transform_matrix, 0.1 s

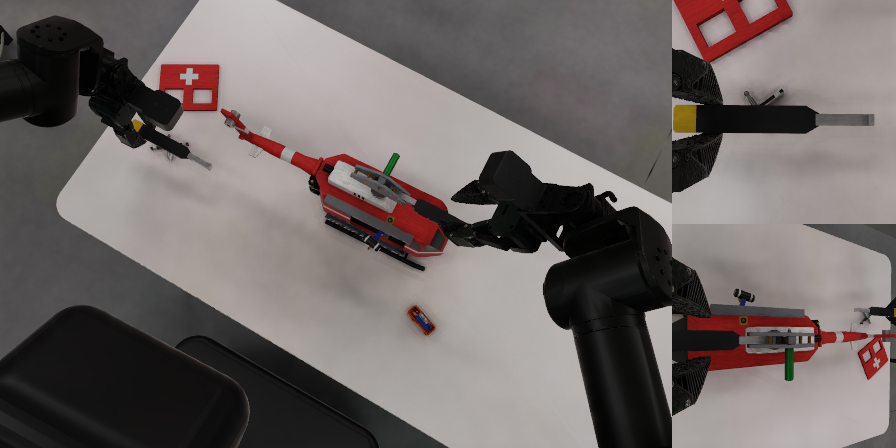R 495 -137 235, -1 60 -80, 100 2 1, 36. L 411 420 60, 0 -3 -100, -100 -2 0, 23. Camera 168 -121 1179, 23 13 -97, 49 -87 0
right matrix: -0.021 1.000 -0.005 0.495 0.802 0.020 0.597 -0.137 0.597 0.008 -0.802 0.235; gripper: 0.036
left matrix: 0.025 -1.000 0.003 0.411 -0.999 -0.025 -0.034 0.420 0.034 -0.002 -0.999 0.060; gripper: 0.023

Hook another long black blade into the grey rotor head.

right matrix: -0.021 1.000 -0.007 0.469 0.802 0.021 0.598 -0.137 0.598 0.007 -0.802 0.237; gripper: 0.037
left matrix: 0.015 -1.000 0.024 0.408 -0.997 -0.017 -0.071 0.396 0.072 -0.023 -0.997 0.066; gripper: 0.000
